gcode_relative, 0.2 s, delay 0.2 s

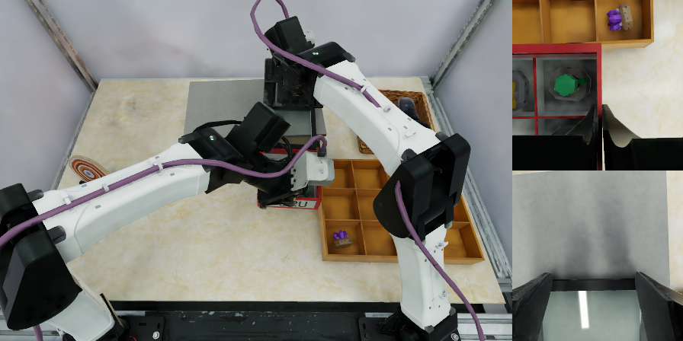R 501 -79 176, 67 -5 -74, -6 -100 1, 79. L 243 -68 153, -4 -72 -69, -100 6 0, 4. Camera -5 -5 709, 50 2 -87, 0 -100 -2

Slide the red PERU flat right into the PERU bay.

T1 G91 G1 X0.2 Y-0.5 Z-2.4 A0.0 B0.0 C0.0 S79.6
T2 G91 G1 X2.0 Y0.1 Z-0.9 A0.1 B0.0 C-0.1 S0.0
